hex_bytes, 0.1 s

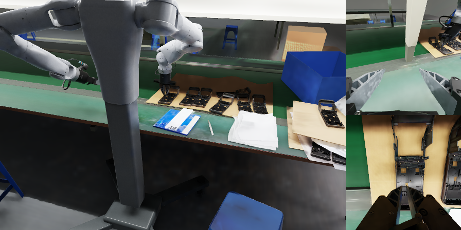R -52 686 1429, 0 100 0, 94 0 -33, 8. L -453 577 1358, 43 59 69, 85 0 -53, 83. Camera 723, 0 50 86, 100 0 0

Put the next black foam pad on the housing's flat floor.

8017FA82D800800800EF5800800800800800800000
